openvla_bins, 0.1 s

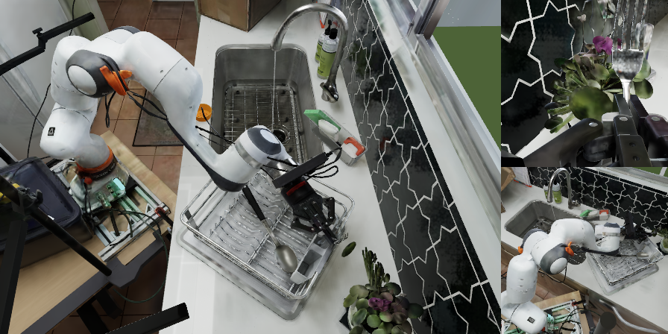R 192 169 755, 52 76 -39, -85 48 -20, 6. Camera 1127, 0 -57 -82

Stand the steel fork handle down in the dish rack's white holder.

128 129 130 128 128 128 1
